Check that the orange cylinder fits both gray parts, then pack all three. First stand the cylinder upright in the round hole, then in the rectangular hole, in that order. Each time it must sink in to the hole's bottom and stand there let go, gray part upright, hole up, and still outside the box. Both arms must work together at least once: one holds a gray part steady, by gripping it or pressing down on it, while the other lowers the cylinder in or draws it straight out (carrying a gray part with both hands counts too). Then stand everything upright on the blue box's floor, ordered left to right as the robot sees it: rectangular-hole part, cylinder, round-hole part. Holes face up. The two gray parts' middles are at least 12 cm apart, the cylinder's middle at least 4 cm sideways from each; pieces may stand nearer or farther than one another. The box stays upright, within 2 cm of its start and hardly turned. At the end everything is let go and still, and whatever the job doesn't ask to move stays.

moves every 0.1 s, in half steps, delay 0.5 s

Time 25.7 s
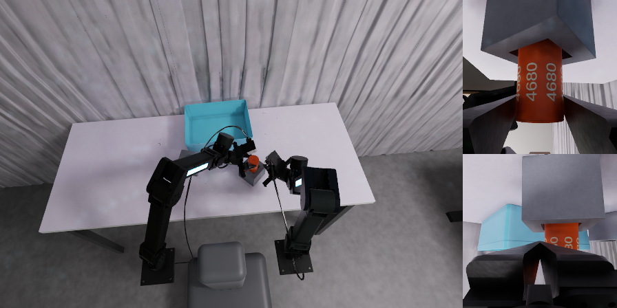C559 R530745379438548562429499430000 L520739382580557517478502597049

L496508499
L498508498
L498508498
L496508499
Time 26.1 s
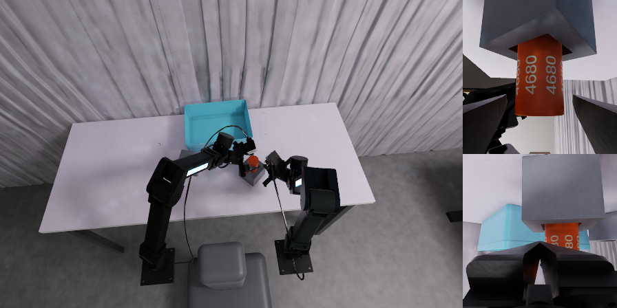C559 R530745379438548562429499430000 L520738383581555517478501598069

L496510499
L498508500
L498508500
L498508498
L498508498
L498508500
L498508500
L498510498
L498508498
L498508500
L498510498
L498510498
L498508500
L498510498
L498510498
L498510498
L496508499
L498508498
L498508498
L498508500
L498508500
L496508499
R497514505 L496516499
R495528507 L498524500
R496528509 L498520500
R496522511 L498516500
R498524502498502498500 L498512500
R503528493491504498500 L498510500
R505532487487504497500 L496510501
R508538480483506496500 L496512501
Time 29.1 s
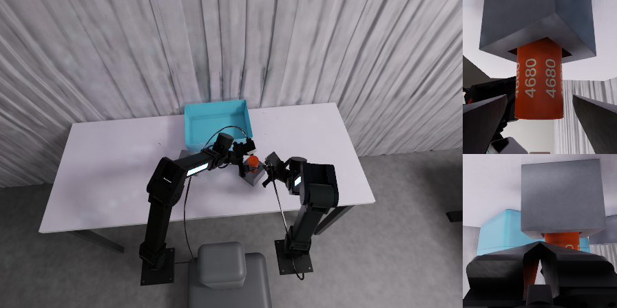C559 R530749379438549561429498429000 L520739383581555517478501598069

R508538482483506496500 L498512500498500502461
R508536482483506496500 L498512500498500502461
R508536482482506494500 L498510500498500502475
R508538480482508494500 L496510501499498504485
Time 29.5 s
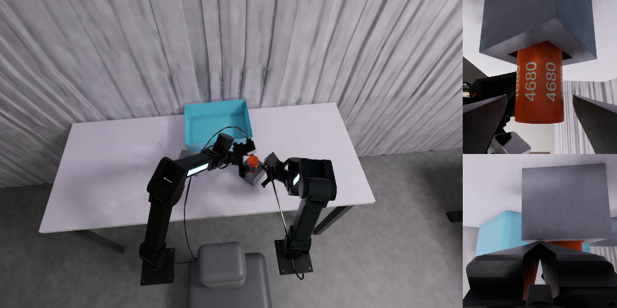C559 R529751380437547562430499429000 L520739383581555517478501598069

R508538480482508494500 L496510501499498504485
R508536482482506494500 L496510501499498504485
R508536482482506494500 L498510500
R508538480482506494500 L496510501
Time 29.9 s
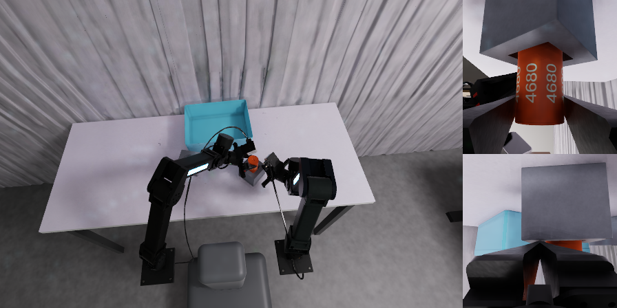C559 R529751380436546561430498428000 L520740382582555517478502598046

R510538479482508494500 L496508501
R510536479482508494500 L498508500
R510536479482506494500 L496510501
R510538479482506494500 L496508501
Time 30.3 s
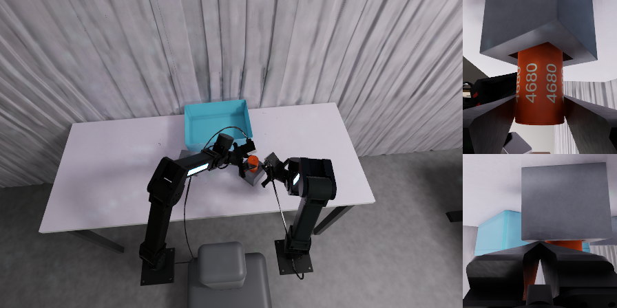C559 R529751381436546561430498429000 L520740382581555517478502598046

R510538479482506494500 L496508501
R508536480482508494500 L496510501
R508536480482508494500 L496508501
R510538479482508494500 L496508501
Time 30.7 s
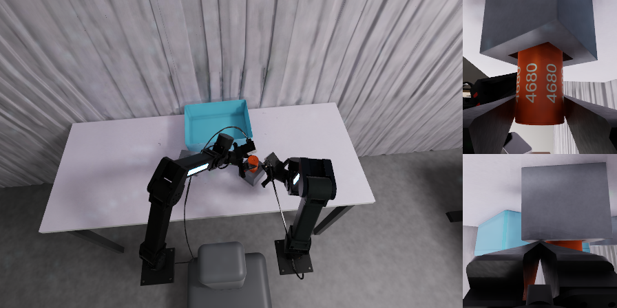C559 R529751381436546561430498429000 L520740382581555517478502598046

R510538479482506494500 L496510501
R510536479482506494500 L496510501
R510538479482506494500 L498508500
R510538479482506494500 L498508500
R510536479483508496500 L496510501
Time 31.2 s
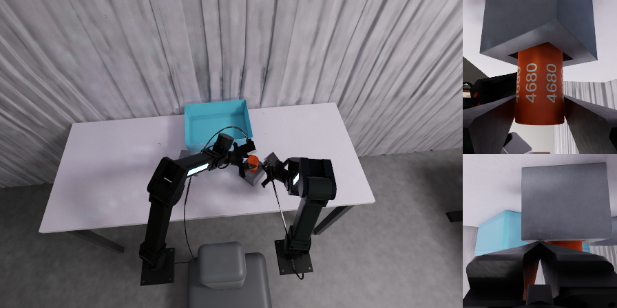C559 R529751381436547561430498429000 L520740382581556517478502598046

R510538479483508496500 L496510501
R510538479482508494500 L496508501
R510536479480506494500 L496508501
R510538479480506494500 L496508501
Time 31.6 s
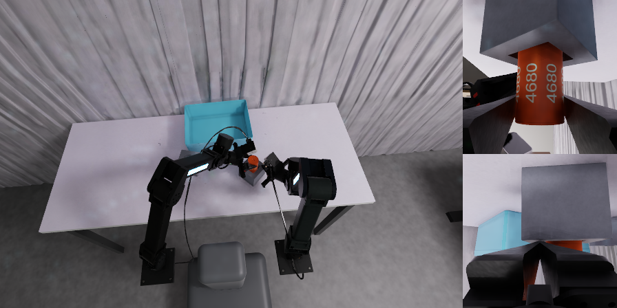C559 R529751381436547561430498428000 L520740382581556517478502598046

R510538479482506494500 L498508500
R510536479482508494500 L496510501
R510536479482508494500 L496508501
R510538479482508494500 L498508500
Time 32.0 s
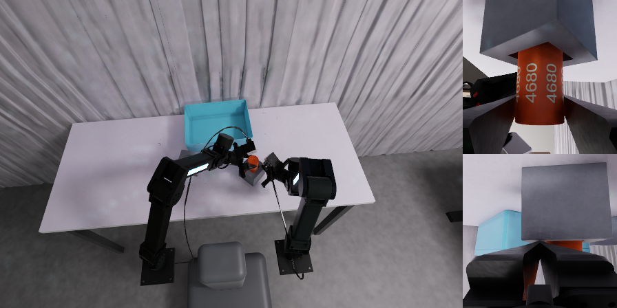C559 R529751381436546561430498429000 L520740382581556517478502598046

R510538479482508494500 L496510501
R510536479482508494500 L496508501
R510536479482506494500 L498492500
R510538479482506494500 L496478501
R510538479483506496500 L498464498
R510538481482508494500 L500454498
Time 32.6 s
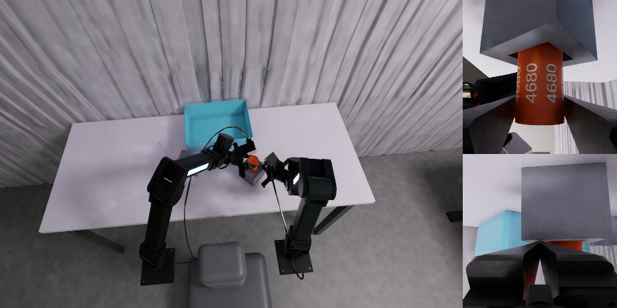C559 R529751381436547561430498429000 L520740382581556517478502598046

R508518492490506494500 L502456500
R506500501499504496500 L502462500
R506482501 L497454507502492498490
R504464501 L495444515502480498490
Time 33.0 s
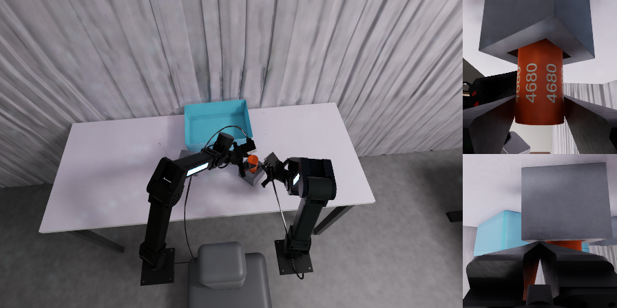C559 R529751380436546561431498428000 L520738383580557518477502597046

R487460515489496488523 L471450562503464497490
R470470529479490478523 L446468600502452498490
R465492526474488473537 L424484630502446498490
R469512519472488474524 L422490636502446498490
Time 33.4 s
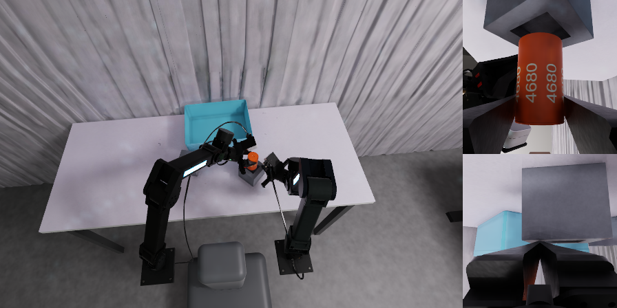C559 R529750380436547561430498429000 L519731382579558518477502597046

R483526508480492482512 L427490631502450498490
R492528500490496490500 L428490629503452497490
R499520496495500495500 L424490630502452500490
R498506502 L422494630502452500490
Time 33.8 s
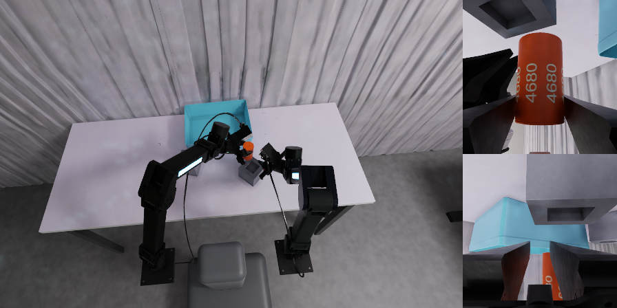C559 R525742385438555556433500426027 L512724394573558536455502589046

R500500502 L425494621500452500490
L428496617500454500490
L441498595500462500490
L449500577500468498490
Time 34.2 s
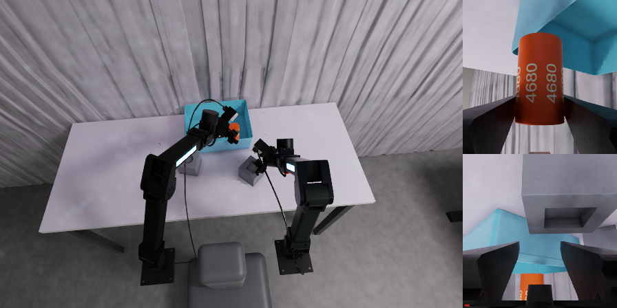C559 R522746387441566546436497423045 L497724419558557558429501570046

L466500551500478498490
L477500534500484500490
L490498519502492500490
L495498507
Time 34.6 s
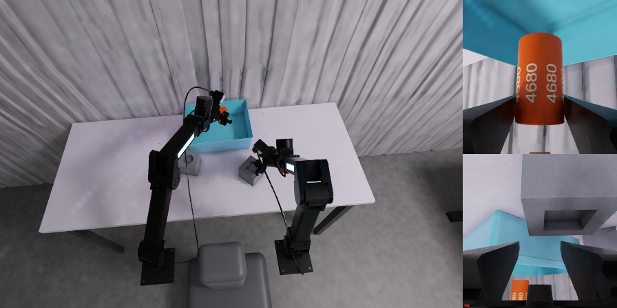C559 R522746387441567546436497423045 L483723441538557573411500546046

L499496504
L499494506
L500488508
L499488506
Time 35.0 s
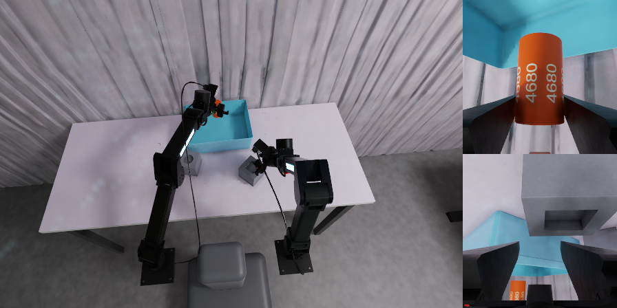C559 R522746387442567546436498423045 L477724450528558576406500534046

L499490506
L499492506
L497488507
L499490506
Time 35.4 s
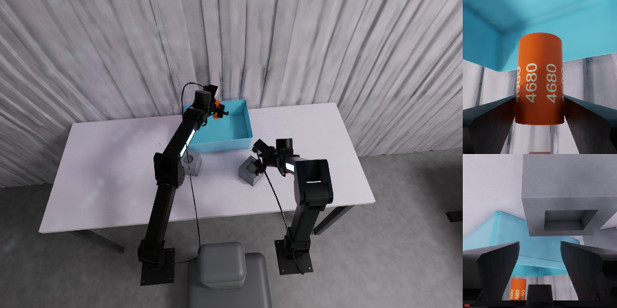C559 R522746387442567546436498423045 L477725450528559576406501534046

L499490506
L499490506
L499488506
L500488508
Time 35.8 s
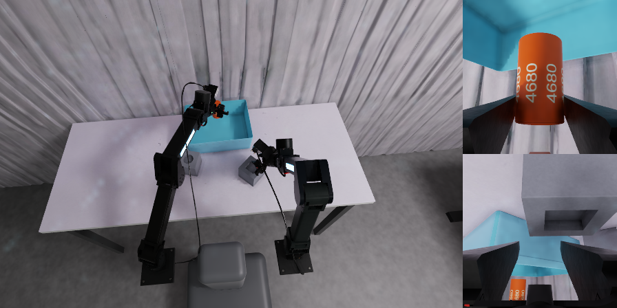C559 R522746387442567546436498423045 L477725450528559576406501534046

L499490506
L499490504
L499494504
L499494504
L499494504
L499494504
L499494504
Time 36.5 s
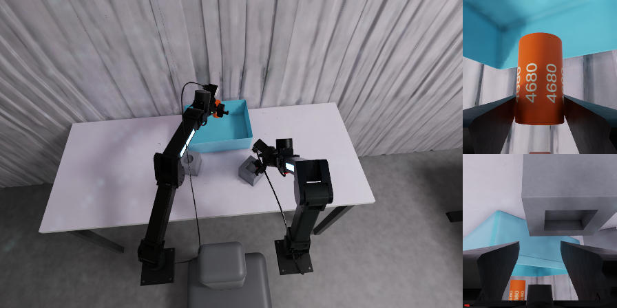C559 R522746387442567546436498423045 L477724450528558577406501534046

L499494504
L499494504
L499492504
L499492504
L499494504
L499494504
L499520504
L501546504
L501580504
L501594506
L502582508
L501570506
L499550506
L499538506
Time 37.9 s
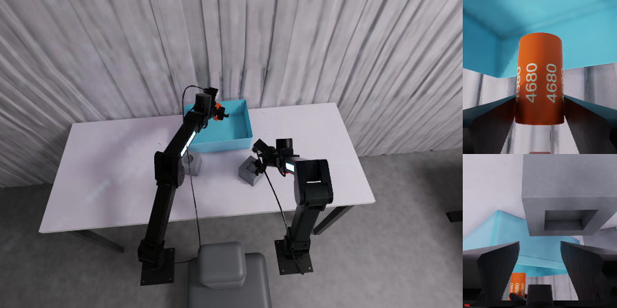C559 R522746387442567546436498423045 L477731450528558576406501534046

L499532506
L499532504
L498522502
L498514502
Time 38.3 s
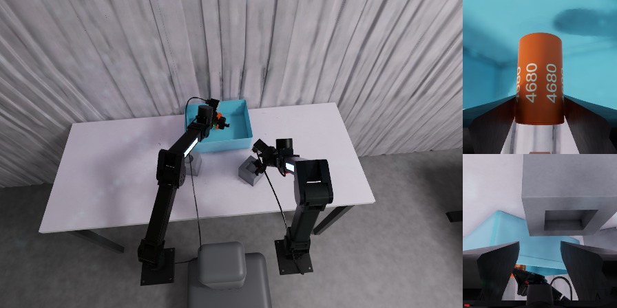C559 R522746387442567546436498423045 L477747450528558576406501534046

L499506504500500500519
L498504502500500500519
L498506500500500500513
L498510498
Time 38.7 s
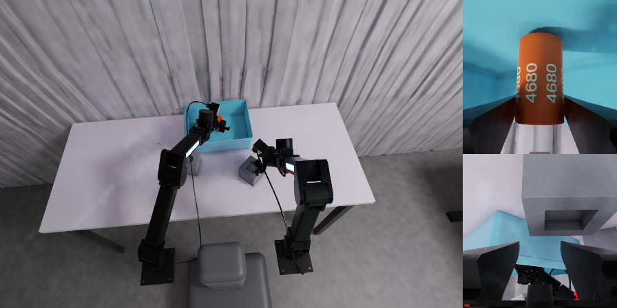C559 R522746387442567546436498423045 L477753450528557577406501534046

L498510498
L500510498
L500510498
L500510498
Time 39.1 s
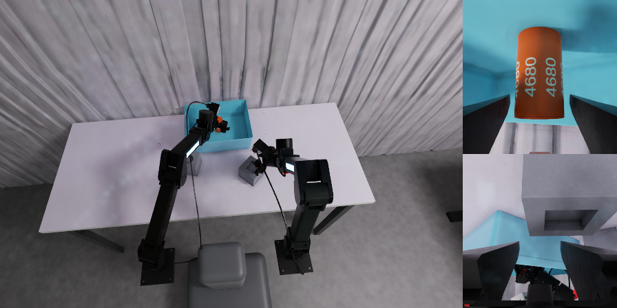C559 R522746387442567546436498423045 L477753451528556578406501534063

L500510498
L500510498
L500510498
L500508498
L500506498
L500504498
L500506498
L500504498
L500504498
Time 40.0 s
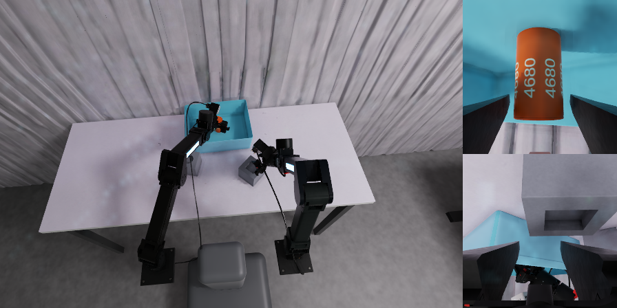C559 R522746387442567546436498423045 L477753451528556578406501534064

L500504498
L500504498
L500504498
L500504498
L500504498
L500504498
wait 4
R498514500 L500476500
R498528500500498500500 L500452500
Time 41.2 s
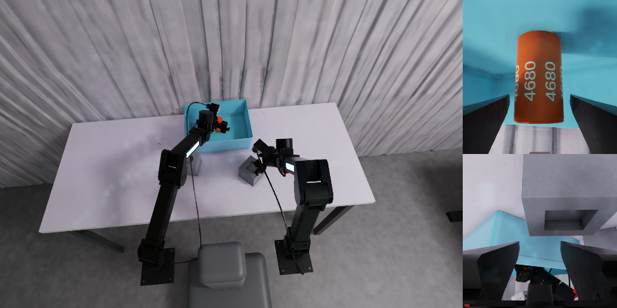C559 R522746387442567546436498423045 L477754451528557577406501534064

R498538498 L487424480500496500500
R498540498 L477404462504492499500
R498530500 L455422426504484499500
R498522500 L437450401504480499500
R498512500 L429464391504476499500
R500506498 L427458391508476498500
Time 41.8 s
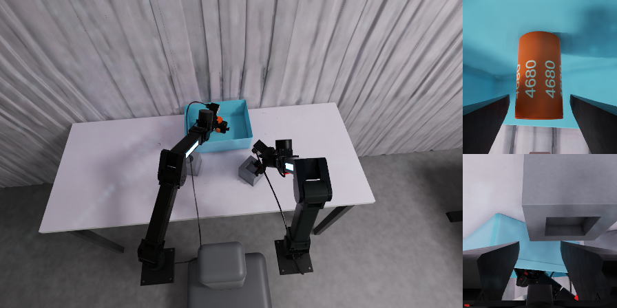C559 R522749387442567546437498423045 L476751449528559576406501534064

R500504498500500502460 L427452393508476500500
R500504498500500502460 L429452393508476500500
R500482498500500502470 L428458389506476499500
R497460495498498500481 L428460387506476499500
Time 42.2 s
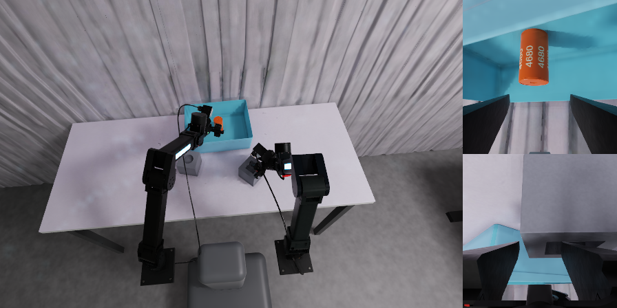C559 R522754387442567546437498423045 L468741432521560577403501526064

R497422497498500502481 L426460389506476499500
R495392503503502503481 L426462387506476499500
R481378515503506505490 L425464385504476499500
R468378523499510504490 L427468383502476502500
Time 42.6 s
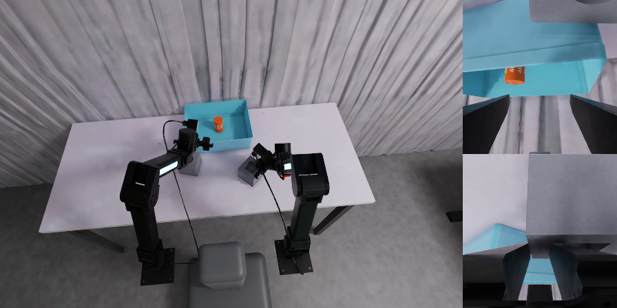C559 R522754387442567546437499423020 L454734408510559580401500512064

R439410548497516505490 L426470381500476502500
R418442572497522505490 L424474380500476500500
R407466586499526504490 L424476378500476500500
R405472591499526504490 L425476375498476500500
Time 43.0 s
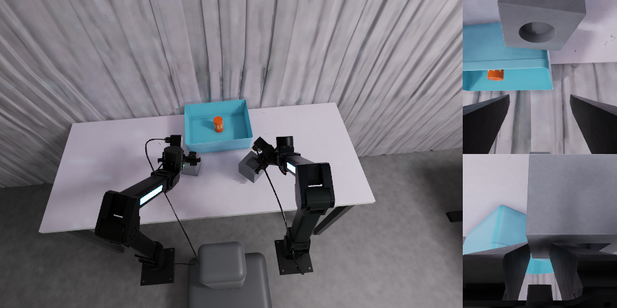C559 R522739388444568547435500424020 L440728384499558582400501498064

R407468597501526504490 L430480378496478501500
R407468597501526506490 L433484382497480503500
R408470594503526505490 L447490401496484501500
R408472592503526503490 L459492419496490501500
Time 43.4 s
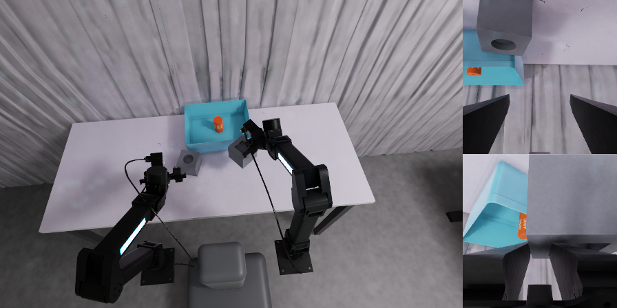C559 R510725398449568552429499430020 L427722361488556582401501484064

R413476587501526504490 L475490444498494500500
R420480581501524504490 L486488464
R442500562500522502490 L494490483
R461518544498520502490 L501490494
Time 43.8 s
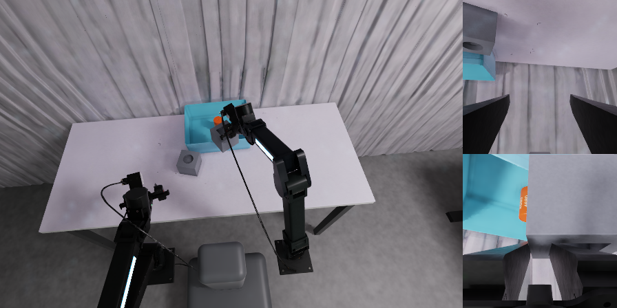C559 R491721416457569559419500441020 L413717339475556579405502469064

R485526524498516500490 L502490498
R498526511500512502490 L500488498
R502506508503508503490 L500490500
R497484513507506505490 L500490500
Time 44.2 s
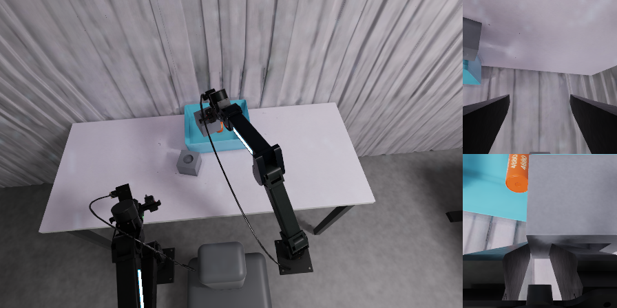C559 R473717433465568565412500452020 L408717329471558576407501464064

R495472513510504506490 L500488500
R494480511507502505490 L498488500
R497490507505502503490 L498488500
R496488509507502505490 L498488500
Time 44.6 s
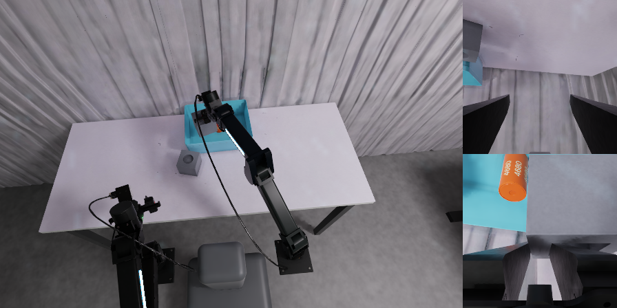C559 R470725435472571564409500459020 L408717328472559576406501465064

R496488509507502505490 L500488500
R494478511507502505490 L500490500
R494472511510502506490 L500490500
R494478511507502505490 L498488500
